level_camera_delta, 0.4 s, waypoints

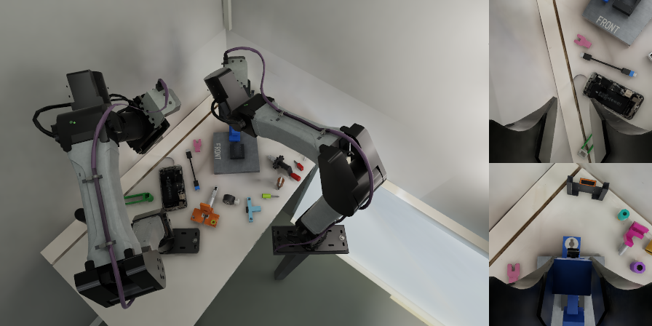R -23 671 542, -5 56 83, 100 0 6, 34. L -210 588 396, 42 69 59, 58 30 -76, 36. Camera 837, 1 88 47, 100 -1 0

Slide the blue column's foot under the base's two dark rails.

R499498501501501499486 L495504498489488502499
